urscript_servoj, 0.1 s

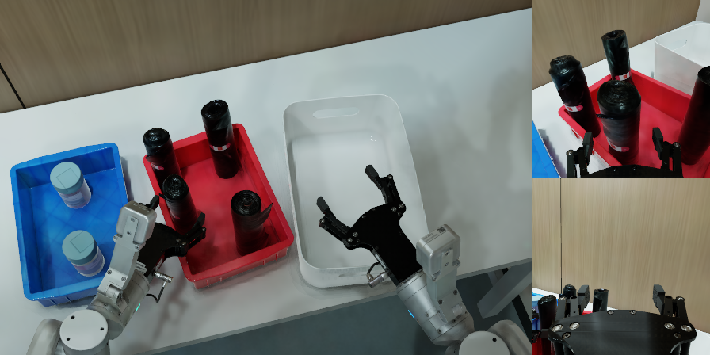R joints 0 21 -12 -103 17 3 5, 553 -143 268, 92 37 10, 36 -93 9, 71. L joints -33 20 42 -61 -34 6 -13, 645 91 105, 79 -53 -31, -56 -83 0, 71. Camera 193 42 1055, 45 -9 -89, -20 -98 0
servoj([0.0013, 0.3635, -0.2053, -1.8012, 0.2886, 0.0484, 0.0908]) # right
rq_move(0) # right
servoj([-0.5744, 0.3574, 0.7352, -1.0716, -0.5936, 0.1106, -0.2281]) # left
rq_move(0) # left

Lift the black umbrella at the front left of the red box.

servoj([-0.5980, 0.3295, 0.7419, -1.0248, -0.5875, 0.0981, -0.2350]) # left
